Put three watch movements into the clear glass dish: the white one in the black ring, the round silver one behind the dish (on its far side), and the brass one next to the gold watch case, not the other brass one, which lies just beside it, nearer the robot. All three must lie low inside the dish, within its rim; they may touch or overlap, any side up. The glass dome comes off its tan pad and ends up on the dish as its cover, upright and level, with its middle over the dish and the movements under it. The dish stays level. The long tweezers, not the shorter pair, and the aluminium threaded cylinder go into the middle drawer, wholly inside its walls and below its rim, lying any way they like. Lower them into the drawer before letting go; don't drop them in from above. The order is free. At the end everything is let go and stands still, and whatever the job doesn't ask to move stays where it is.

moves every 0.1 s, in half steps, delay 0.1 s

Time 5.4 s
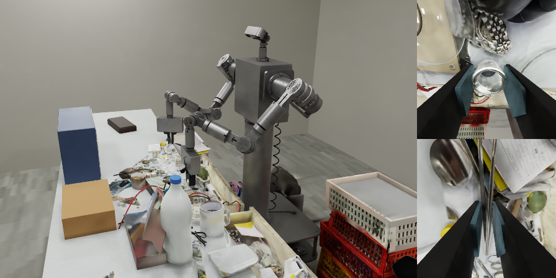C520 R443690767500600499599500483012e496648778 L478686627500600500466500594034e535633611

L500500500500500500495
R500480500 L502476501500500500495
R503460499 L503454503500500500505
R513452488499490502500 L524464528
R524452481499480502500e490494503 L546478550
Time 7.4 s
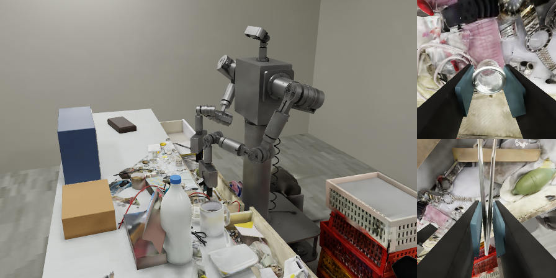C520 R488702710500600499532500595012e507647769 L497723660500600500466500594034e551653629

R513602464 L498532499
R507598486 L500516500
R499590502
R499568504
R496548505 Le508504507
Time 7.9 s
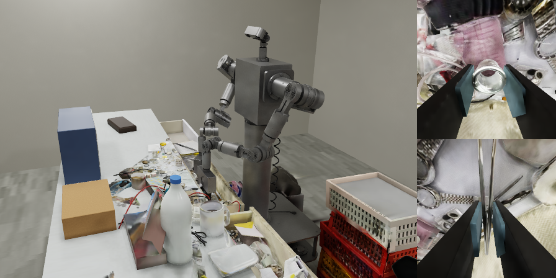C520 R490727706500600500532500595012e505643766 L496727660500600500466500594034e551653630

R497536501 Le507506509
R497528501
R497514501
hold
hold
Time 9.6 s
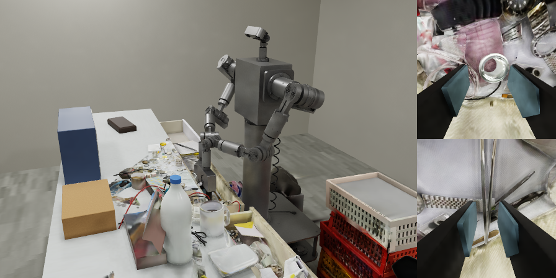C520 R491729705500600500532500595025e502641766 L496722661500600500466500594049e551652631

R500406500 L516400516
R494394506e448480522 L502388520501506503500
R491390514e444474520 L486382521501512504500
R477400541 L474382520501534509495
R472412562 L463384521504558512495
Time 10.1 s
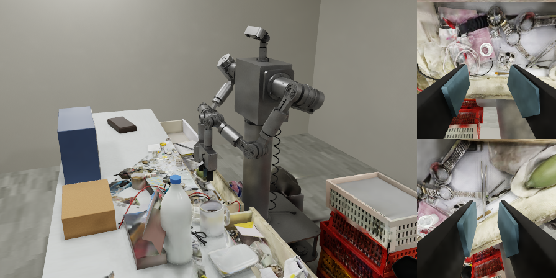C520 R489701710500600500531500595025e491638773 L496692665498600500480499598047e544646633

R467430582 L429414520504568514491
R463442593 L397444521500570517491
R461448597 L386474517499564515494
R461450597 L382494515500558513500
R466456583 L403508510500546511500
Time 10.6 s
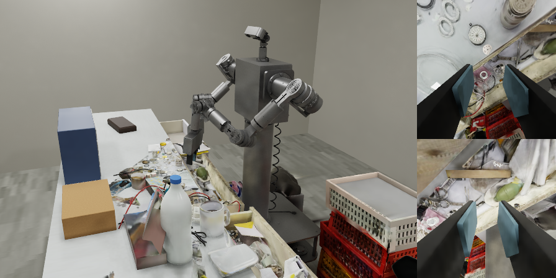C520 R480684735500600500531500595025e480638790 L470680671487599508544499590037e529629631

R471462570 L423520509500536506500
R478474550 L459528502499518502500
R484484533 L486530497
R492492516 L496520499
R499498504e506506500 L500504500
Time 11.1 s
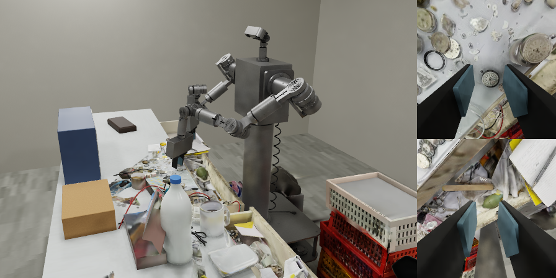C520 R475678747500600500532500595025e476637801 L459686672486598510557500582036e524620634

Re508508496
hold
hold
hold
L501510503
L501518504
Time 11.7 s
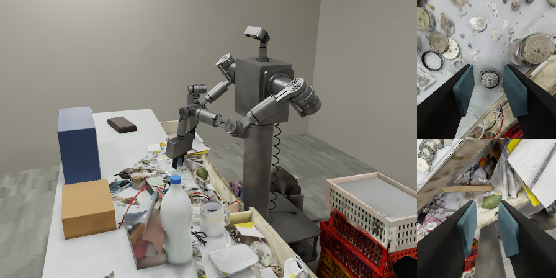C520 R474678748500600500532500595025e477638801 L459686672485598510557500582036e524621634

L501518503
L502514501
L502508501
hold
hold
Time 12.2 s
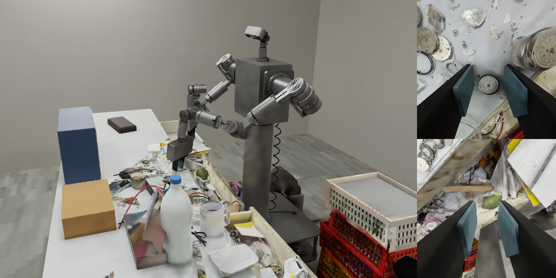C520 R474678748500600500532500595025e477638801 L459689673486598510558500582036e525622635

hold
L500502500
L500504500
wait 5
L500502500
hold
hold
hold
hold
L500502500
L500504500
hold
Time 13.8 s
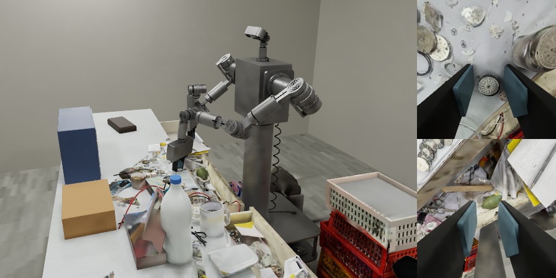C520 R474678748500600500532500595025e477638801 L459690673486598510558500581036e525622635

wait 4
L500498500
L500498500500500500495
L500500500500500500495
L498500499500500500491
L498500499500500500491
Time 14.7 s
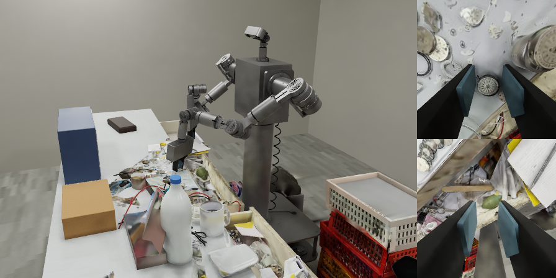C520 R474678748500600500532500595025e477638801 L459690673486598510558500581028e525622635

L500502500500500500491
L500502500500500500491
L500500500500500500495
L500500500500500500495
L502488494500502500495
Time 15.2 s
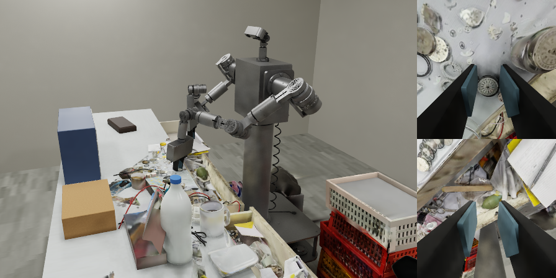C520 R474678748500600500532500595025e477638801 L459690673486598510558500581027e525622633

L506474489500506500505
L518472462499522502500
L529474436499536502500
L539488414500542500500
L544500405500548500500
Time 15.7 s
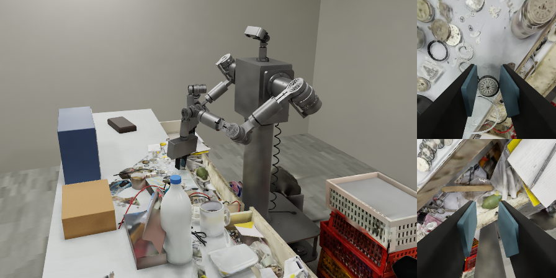C520 R474678748500600500532500595025e477638801 L465683661488598514577501564027e528625622

L538510418498540499500
L530516432498530499500
L518520460500518500500e524526481
L507524479500506500500e518528504
L505516498
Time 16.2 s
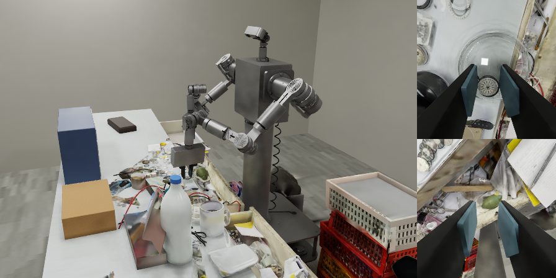C520 R474678748500600500532500595025e477638801 L472688645492599515591501542027e533629608

L502504501
hold
hold
L500500500500500500514
L500500500500500500510
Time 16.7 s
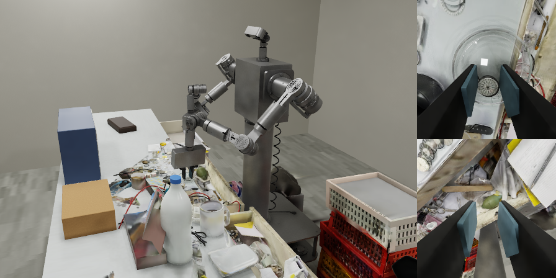C520 R474678748500600500532500595025e477638801 L473688645492599515591501542034e534631608

hold
hold
hold
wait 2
L500484500
L500468500
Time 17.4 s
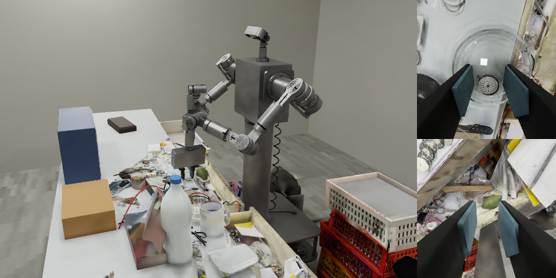C520 R474678748500600500532500595025e477638801 L473688645493599515591500542037e534630608

L470476496509498503500
L441488492518496509500
L423492490521492512500
L411494488525492513500
L419496488525492513500
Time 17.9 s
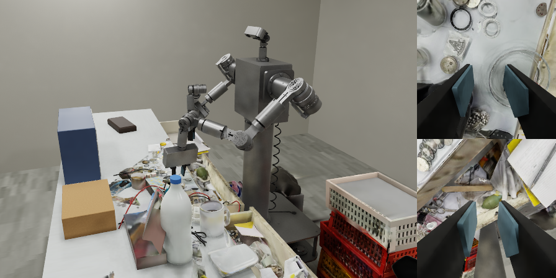C520 R474678748500600500532500595025e477638801 L457684643483594531589501546037e530624609

L429498490524492511500
L454506492513496505500
L473512497504498501500
L489508500
hold
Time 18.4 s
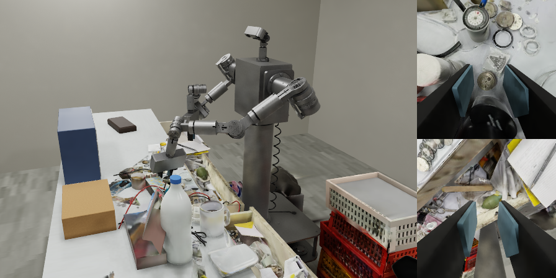C520 R474678748500600500532500595025e477638801 L445686642477589540587500549037e525615612

hold
hold
hold
L500508500
L499518497
L499518496
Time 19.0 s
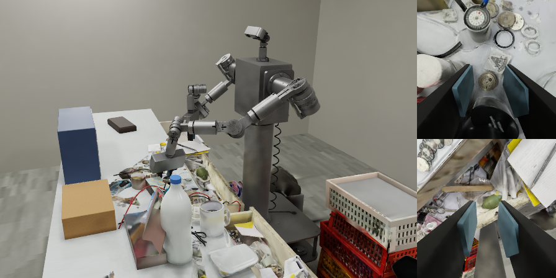C520 R474678748500600500532500595025e477638801 L446688641477589540587500549037e525615613

L500514500e503504497
L500506500e504506495
Le505508493
Le505510493
Le505510493
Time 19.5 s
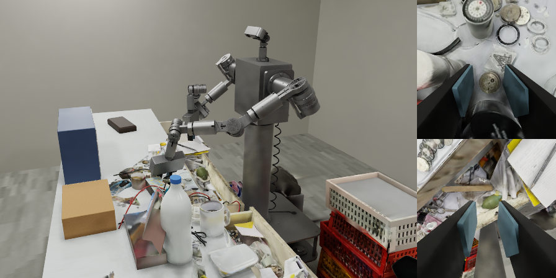C520 R474678748500600500532500595025e477638801 L445689641477588540587500550037e524614614

L502502501e506510494
L500502500e505508493
hold
Le504508495
Le506510494
Le505510493
